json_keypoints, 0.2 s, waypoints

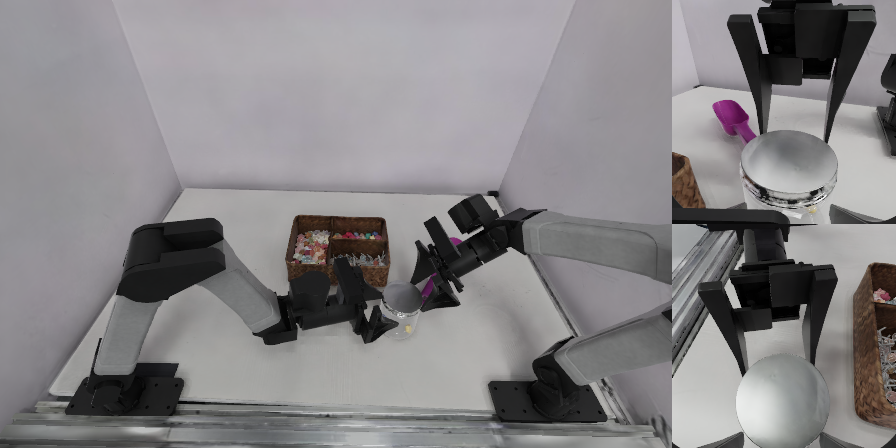R 177 -180 103, -12 78 -61, 99 16 1, 63. L 163 -108 66, 30 -95 -11, -95 -30 -1, 70. Camera -250 2 678, 75 0 -66, 1 -100 1
{"right": {"points": [191.1, -273.8, 176.6, 135.7, -186.9, 102.3, 217.6, -173.3, 103.6]}, "left": {"points": [126.8, 5.9, 79.1, 120.3, -121.4, 65.9, 205.8, -94.2, 67.0]}}

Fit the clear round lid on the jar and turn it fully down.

{"right": {"points": [192.2, -270.7, 176.2, 139.4, -186.0, 99.4, 214.8, -173.6, 99.2]}, "left": {"points": [126.3, 6.2, 78.3, 126.3, -119.1, 65.2, 199.1, -95.8, 66.0]}}
